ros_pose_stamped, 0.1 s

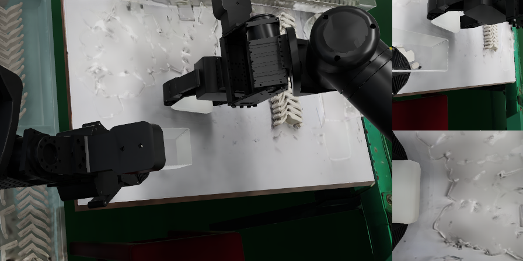R 396 -346 26, 9 1 -100, 1 -100 0, 72. L 274 -225 80, 7 -76 -64, -100 -1 -9, 2. Camera 156 -3 697, 24 -45 -86, -13 -89 43
right_pose: {position: {x: 0.3965, y: -0.3459, z: 0.0255}, orientation: {x: -0.999, y: -0.004, z: -0.044, w: 0.003}}
right_gripper: {position: 0.0719}
left_pose: {position: {x: 0.2737, y: -0.2245, z: 0.0805}, orientation: {x: 0.632, y: -0.649, z: 0.328, w: 0.268}}
left_gripper: {position: 0.0020}

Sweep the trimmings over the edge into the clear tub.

right_pose: {position: {x: 0.3965, y: -0.3458, z: 0.0255}, orientation: {x: -0.999, y: -0.003, z: -0.045, w: 0.002}}
right_gripper: {position: 0.0325}
left_pose: {position: {x: 0.2801, y: -0.2282, z: 0.0793}, orientation: {x: 0.631, y: -0.649, z: 0.328, w: 0.268}}
left_gripper: {position: 0.0000}
